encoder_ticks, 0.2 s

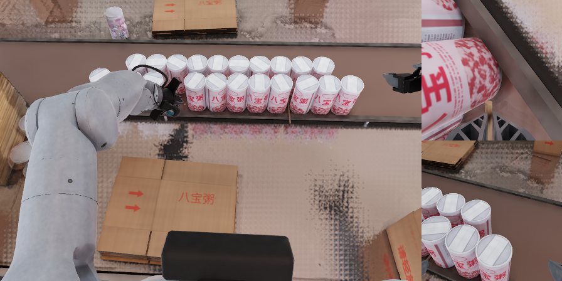R joints -43 -13 47 -83 67 35 26, 560 -396 302, 76 33 -57, 39 -92 -2, 82. L joints -3 -79 82 -48 -42 -27 4, 641 164 61, 51 -40 -77, -55 54 -64, 3. Camera 9 4 880, 51 6 -86, 6 -100 -3
1560,1905,2578,1108,2814,2452,2349,82,2017,1146,2976,1506,1573,1740,2096,3

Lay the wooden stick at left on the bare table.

1560,1905,2578,1108,2814,2452,2349,82,1988,1167,3009,1441,1665,1703,2198,0
